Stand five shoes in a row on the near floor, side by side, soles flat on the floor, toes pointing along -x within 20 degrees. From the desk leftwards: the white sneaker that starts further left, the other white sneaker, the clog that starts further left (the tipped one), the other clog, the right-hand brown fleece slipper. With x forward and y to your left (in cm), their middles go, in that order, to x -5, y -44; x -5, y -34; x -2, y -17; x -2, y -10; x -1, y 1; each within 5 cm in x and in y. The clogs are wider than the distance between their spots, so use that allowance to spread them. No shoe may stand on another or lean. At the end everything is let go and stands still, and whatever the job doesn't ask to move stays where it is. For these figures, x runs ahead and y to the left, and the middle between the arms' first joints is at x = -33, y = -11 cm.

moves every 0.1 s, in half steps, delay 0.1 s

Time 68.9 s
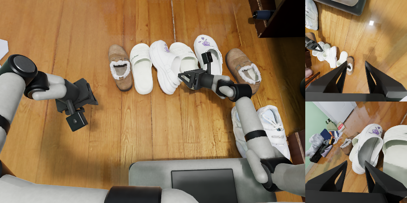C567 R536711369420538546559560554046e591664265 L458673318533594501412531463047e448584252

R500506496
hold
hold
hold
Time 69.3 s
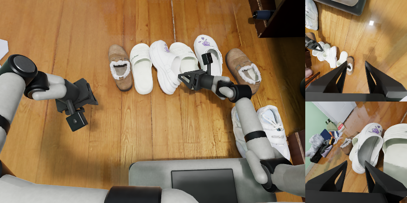C567 R536712369420538546559561553046e591664265 L458673318533594501412531463047e448584252

R488506508498498499500
R478514514
R461516524498498499500
R453506536
R451502535
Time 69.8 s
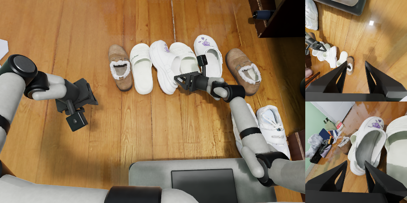C567 R533717370420539545559563551046e588662269 L458673318533594501412531463047e448584252

R455502532
R465500524
R470494517
R482492512502496501460
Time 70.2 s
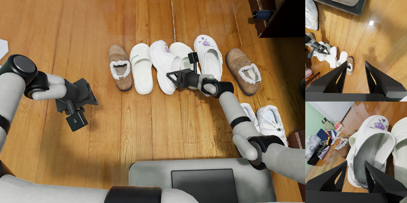C567 R525721375420540546560562550046e582654279 L458673318533594501412531463047e448584252

R491490505502496501460
R495490502502496501468
R504498502501498498485
R504498502501498498486
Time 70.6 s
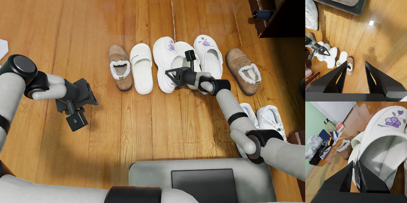C567 R522719377419538545558563552014e580651282 L458673318533594501412531463047e448584252

R502500501501498498486
R504500502501498498486
R503484499
R502470495
